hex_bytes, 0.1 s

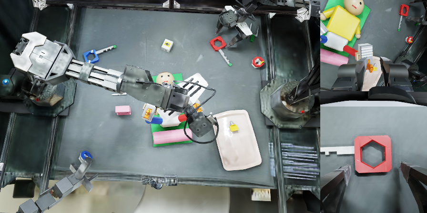R 278 882 555, -45 86 -25, -49 0 87, 69. L 97 668 226, 38 88 28, 70 -47 53, 24. Camera 909, 1 96 28, 100 -1 0

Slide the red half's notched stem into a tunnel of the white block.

7FE8028258098007F9000800800800800800800AE4
